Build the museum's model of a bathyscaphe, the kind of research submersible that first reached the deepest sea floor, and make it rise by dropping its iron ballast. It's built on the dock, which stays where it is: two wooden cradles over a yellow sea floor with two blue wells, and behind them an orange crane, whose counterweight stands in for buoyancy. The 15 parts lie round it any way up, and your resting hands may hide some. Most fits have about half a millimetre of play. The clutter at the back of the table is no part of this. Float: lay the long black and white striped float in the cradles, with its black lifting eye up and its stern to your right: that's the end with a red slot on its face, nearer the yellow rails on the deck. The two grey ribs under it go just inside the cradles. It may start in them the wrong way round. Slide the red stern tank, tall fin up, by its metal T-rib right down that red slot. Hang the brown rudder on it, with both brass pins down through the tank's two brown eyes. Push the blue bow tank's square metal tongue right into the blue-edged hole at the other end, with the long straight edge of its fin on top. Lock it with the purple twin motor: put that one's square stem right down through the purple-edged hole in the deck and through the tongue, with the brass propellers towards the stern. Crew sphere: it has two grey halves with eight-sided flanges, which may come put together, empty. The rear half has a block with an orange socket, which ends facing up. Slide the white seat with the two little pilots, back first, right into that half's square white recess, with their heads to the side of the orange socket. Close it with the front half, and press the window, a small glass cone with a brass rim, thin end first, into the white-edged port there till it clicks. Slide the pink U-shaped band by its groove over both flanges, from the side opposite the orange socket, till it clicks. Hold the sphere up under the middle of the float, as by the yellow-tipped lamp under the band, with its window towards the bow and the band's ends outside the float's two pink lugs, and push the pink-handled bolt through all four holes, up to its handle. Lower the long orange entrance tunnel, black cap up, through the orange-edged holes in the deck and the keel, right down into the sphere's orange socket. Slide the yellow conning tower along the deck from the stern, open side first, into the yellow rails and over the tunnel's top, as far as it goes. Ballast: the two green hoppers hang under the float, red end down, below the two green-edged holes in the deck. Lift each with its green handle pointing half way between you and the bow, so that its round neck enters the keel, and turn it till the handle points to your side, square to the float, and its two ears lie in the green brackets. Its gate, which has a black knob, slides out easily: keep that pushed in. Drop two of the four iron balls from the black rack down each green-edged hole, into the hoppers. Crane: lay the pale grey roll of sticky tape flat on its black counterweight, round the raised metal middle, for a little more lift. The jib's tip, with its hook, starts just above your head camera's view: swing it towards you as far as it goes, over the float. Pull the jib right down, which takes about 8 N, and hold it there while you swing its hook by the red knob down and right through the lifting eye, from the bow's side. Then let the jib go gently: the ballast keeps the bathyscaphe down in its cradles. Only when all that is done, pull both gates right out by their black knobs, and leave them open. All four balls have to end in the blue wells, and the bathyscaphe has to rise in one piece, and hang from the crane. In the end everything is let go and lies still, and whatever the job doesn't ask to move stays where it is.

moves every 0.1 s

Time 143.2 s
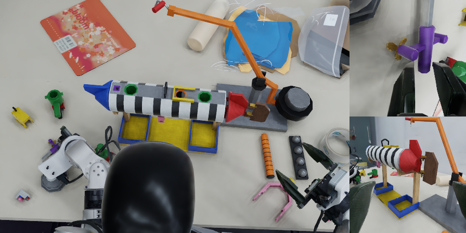C560 R561680327433479571572500569081e576671258 L431723358453570553448429547017e464705292

L500500500500501500490
L500500500500500500491
L500500499500500500493
L500500499500500500495
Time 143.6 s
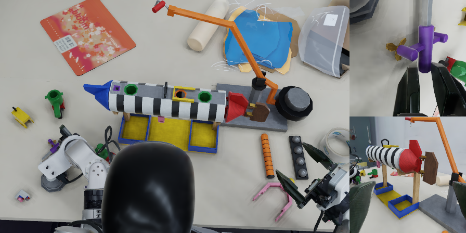C560 R561680327433479571572500569081e576671258 L431723358453570554448429547013e464705292

L500500499500500500495
L500500499500500500504
hold
hold
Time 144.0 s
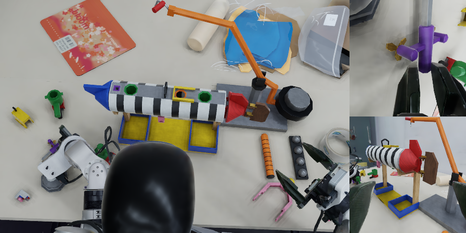C560 R561680327433479571572500569081e576671258 L431723358453570554448429547013e463705292

hold
L498485500
L497470500500500501500
L488460502502497510500
L481461502504495517500
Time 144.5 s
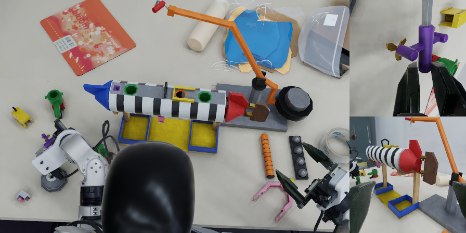C560 R561680327433479571572500569081e576671258 L429713358448567554451426546013e462704294

L477463500504493521500
L476462500505493522500
L478460499505493523500
L481461498504493523500e501497507
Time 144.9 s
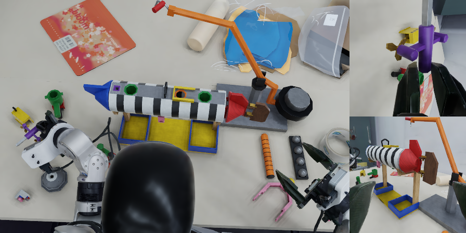C560 R561680327433479571572500569081e576671258 L421701358429547552469413538013e460703296

L485459497504492523500e503497507
L487459496504492523500
L490458495504492523500
L494457495504493523500
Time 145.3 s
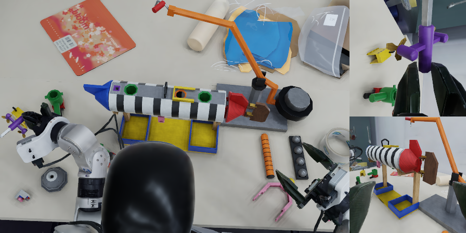C560 R561680327433479571572500569081e576671258 L417689356416527547488406533013e460703298

L499457495504493523500
L502457494504493523500
L505457493505492523500
L508457493505492523500
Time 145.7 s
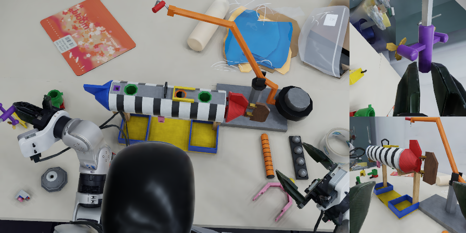C560 R561680327433479571572500569081e576671258 L418673354408498540514405527013e459701300

L510458493504492523500
L512459493503492524500
L515461492503492524500
L517462493504492523500e503497506
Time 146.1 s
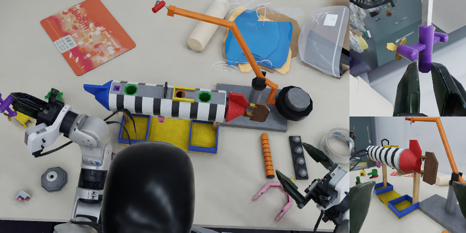C560 R561680327433479571572500569081e576671258 L422661352409474532535410526013e459700302

L519463493504493523500e504496507
L519465493503492522500
L520467493503491522500
L521467494503491522500
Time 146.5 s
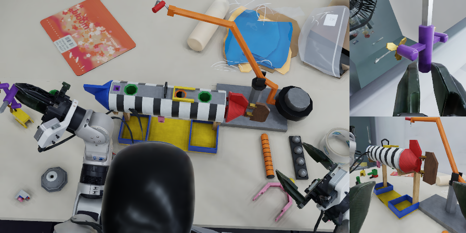C560 R561680327433479571572500569081e576671258 L430648349418446521558423527013e459699304

L522470494503492523500
L522472495503492522500
L522474495503491522500
L522475496503491522500
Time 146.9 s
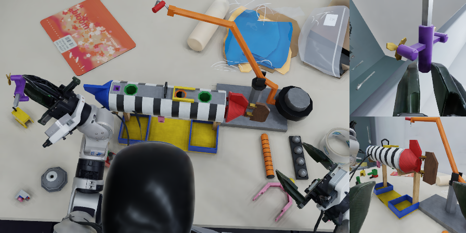C560 R561680327433479571572500569081e576671258 L437638347434425511574440531013e457697306

L522478496502491522500
L521480497502491521500
L521482497502491521500
L520483497502491520500
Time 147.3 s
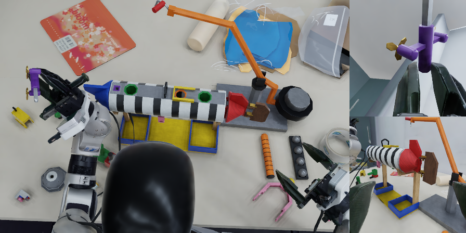C560 R561680327433479571572500569081e576671258 L446632345456410503584460538012e453695307

L519485497502490520500
L518486497503490520500
L510491499502493513500
L502495500501497505500
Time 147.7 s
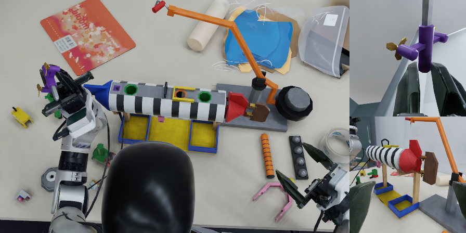C560 R561680327433479571572500569081e576671258 L452628345476403498586478545012e450693308

L497498501
L496498500
L496498500
L495497500
L496498500
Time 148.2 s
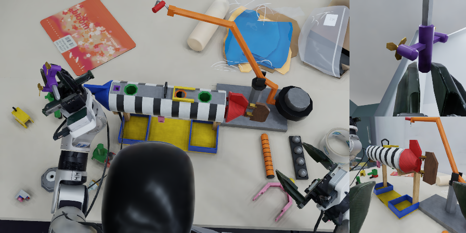C560 R561680327433479571572500569081e576671258 L452628345477403497586478545012e450693308

L497499500
L497500500
hold
hold
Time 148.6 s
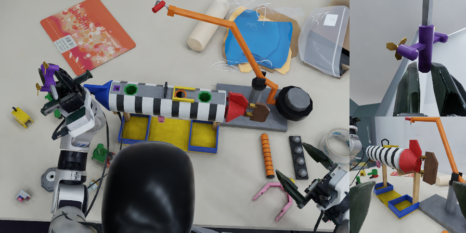C560 R561680327433479571572500569081e576671258 L451628345476403497586478546012e449692308

hold
hold
L507497499501496507500
L514494498501493515500
L520494498502490520500
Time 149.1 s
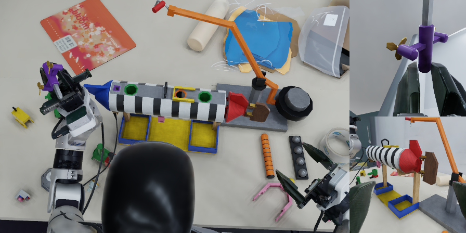C560 R561680327433479571572500569081e576671258 L453626344486401495586485550012e447691309

L521497499502489521500
L520499499502489521500
L519500499501489520500
L518502499502488520500
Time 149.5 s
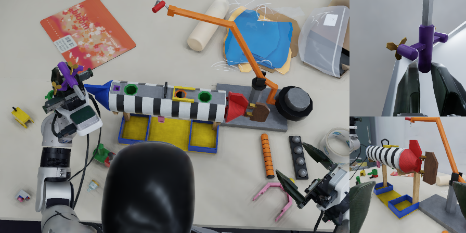C560 R561680327433479571572500569081e576671258 L460626344513401492579505560012e443688308

L518503499502488520500
L517505500502487520500
L516506500502487519500
L515508501502487519500
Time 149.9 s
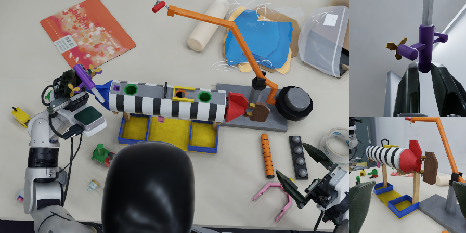C560 R561680327433479571572500569081e576671258 L466627343538408493566522572012e438686307

L515509502502487519500
L514510503502486519500
L513511503502486519500
L512512504503486518500
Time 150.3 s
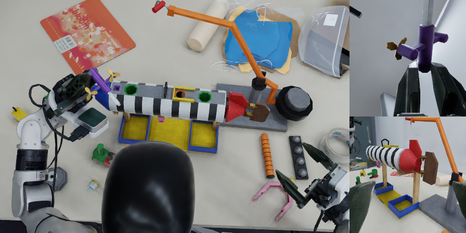C560 R561680327433479571572500569081e576671258 L472631344560420498548534581012e434683305

L512512505503486518500
L511512506503485518500
L509513507503485518500
L508513508504485517500
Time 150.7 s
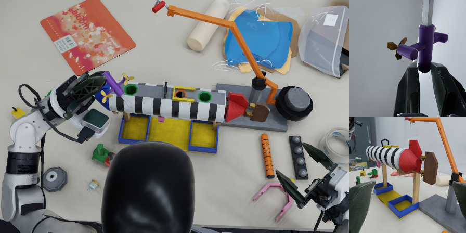C560 R561680327433479571572500569081e576671258 L476635346575434505528539588012e431682303

L507513509504485517500
L506513510505484517500
L505514511505484517500
L503513513505484517500
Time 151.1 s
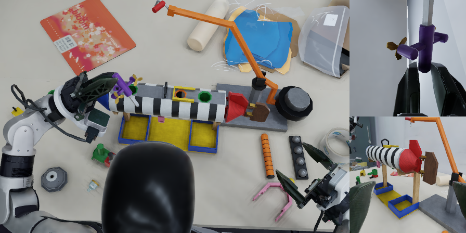C560 R561680327433479571572500569081e576671258 L479640349587454517501537593012e428679301

L502513514505484517500
L500513515505483517500
L500513515506483516500
L497512516506483516500
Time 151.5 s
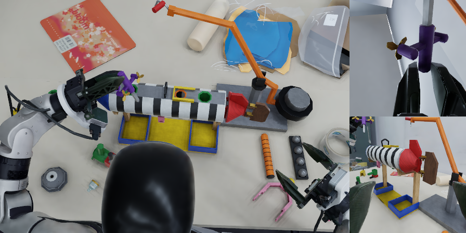C560 R561680327433479571572500569081e576671258 L480645354590471532476528593012e427677300

L495511517506484516500
L492510518506484517500
L491509518507483516500
L488507516507484515500
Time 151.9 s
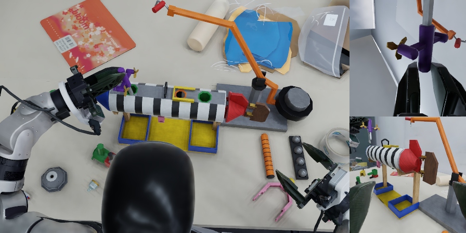C560 R561680327433479571572500569081e576671258 L479649359588487547455515588012e425674299

L487504513506487512500
L487504511505489510500
L490501508504492506500e494490493
L492501506504494505500e494490493
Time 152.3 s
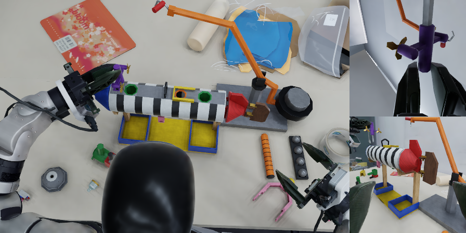C560 R561680327433479571572500569081e576671258 L476651362583495556445504583012e424672298

L492502506503494503500
L493503506503495503500
L491502506503494504500
L491502506503494504500e496491494
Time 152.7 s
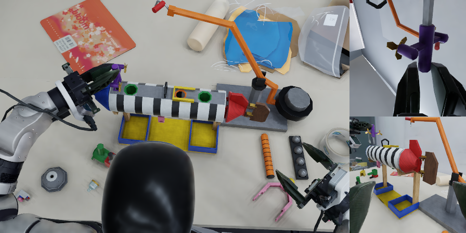C560 R561680327433479571572500569081e576671258 L474652364581498559441500581013e423670296

L492500504502495503500e496492494
L495498502
L497497501
L497497501
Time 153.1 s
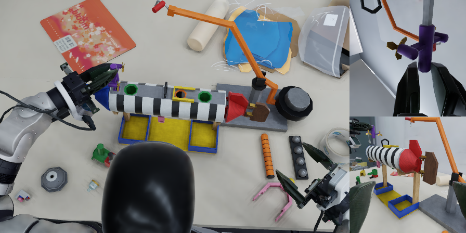C560 R561680327433479571572500569081e576671258 L474653364579500561439498579013e422668295

L497497501
L497497501
L497497501
L497498501
L498498501
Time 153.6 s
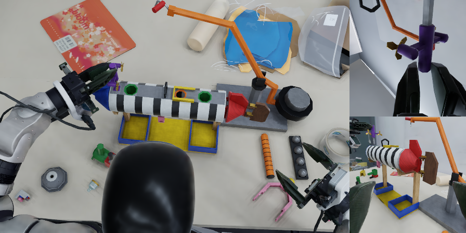C560 R561680327433479571572500569081e576671258 L473652364579499562438497579013e422668295

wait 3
L500500500
L500501500
L499502500
L499504500
L500504500e498494496
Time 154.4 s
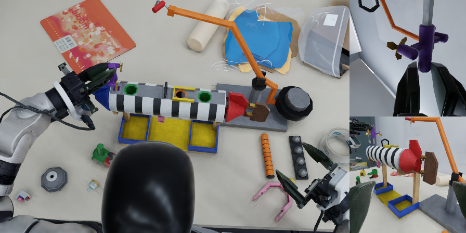C560 R561680327433479571572500569081e576671258 L473653365578498562438497578013e422668295

L500504500e497493496
L501506500
L501504500
L500505500
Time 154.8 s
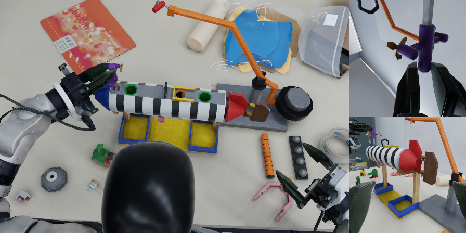C560 R561680327433479571572500569081e576671258 L473653365578498562438497578013e421667294

L500506500
L500506500
L501507500e498494497
L501507500e498494497
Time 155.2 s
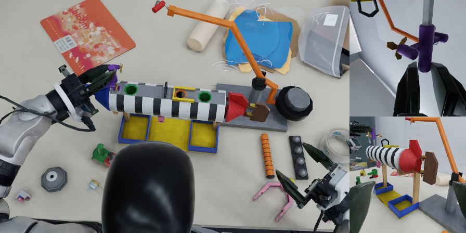C560 R561680327433479571572500569081e576671258 L473655365578498562438497578013e421667293

L501507500
L501507500
L500507500
L500509500
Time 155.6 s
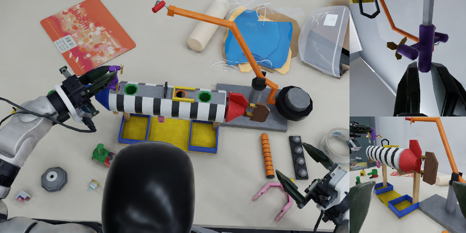C560 R561680327433479571572500569081e576671258 L473655365579497562438497579012e421666293

L500510500
L500511500
L501513501e499496498
L501514501498500502500e499495498
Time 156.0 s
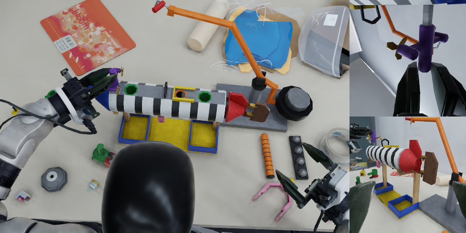C560 R561680327433479571572500569081e576671258 L473658365578498562438497578013e420666293

L500509500
L500505500
L500507500
L500507500
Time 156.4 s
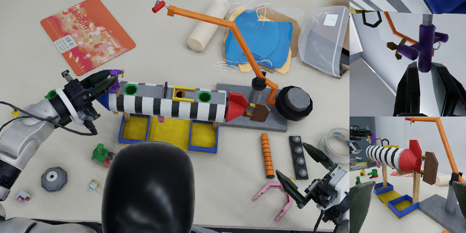C560 R561680327433479571572500569081e576671258 L473659365579497562438496579013e420665292

L500507500
L500506500
L500506500
L500506500
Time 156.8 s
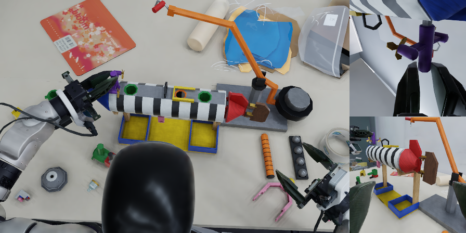C560 R561680327433479571572500569081e576671258 L473659365579497562438496579013e420665292

L500505500e500496500
L500505500e500496500
L500503500
hold
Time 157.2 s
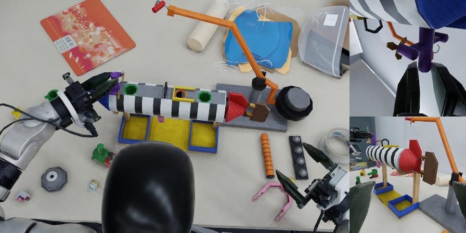C560 R561680327433479571572500569081e576671258 L473661365579498562438496579013e420665292

hold
hold
L500501500499500500514
L500501500500500500514
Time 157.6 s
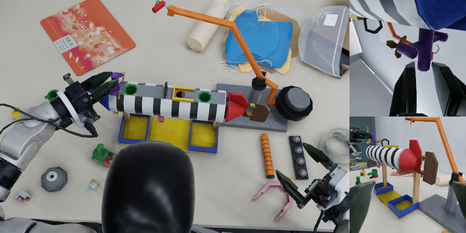C560 R561680327433479571572500569081e576671258 L473661365579498562438497578021e420665292

L500500500500500500509
hold
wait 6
L488501491
L477502482
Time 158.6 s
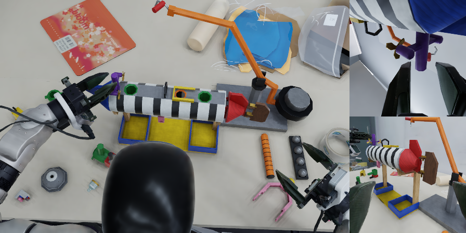C560 R561680327433479571572500569081e576671258 L469663363578501563437498578026e419663290

L481497483
L493489489502500490500
L497490494500499482500
L494498495497497478500
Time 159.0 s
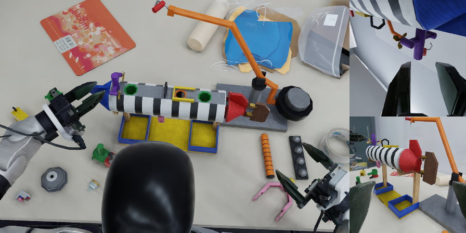C560 R561680327433479571572500569081e576671258 L465663359576493564436507577026e418660284

L493498496497496477500
L491504496496495478500
L491508497496495478500
L490511497495495478500
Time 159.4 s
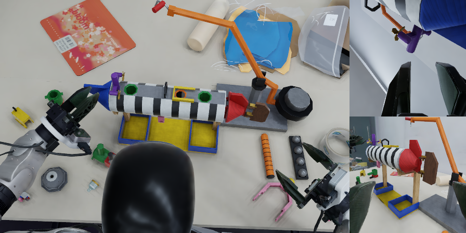C560 R561680327433479571572500569081e576671258 L462665358568477570436528572026e418666282

L490514497493495478500
L490516497491495479500
L491515497492495479500
L490515497491494479500
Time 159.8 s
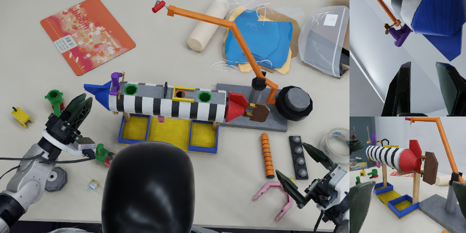C560 R561680327433479571572500569081e576671258 L457671358556468577441550564026e419673279

L490515497490494479500
L490515496490495480500
L491514496490495480500
L490514496490495480500
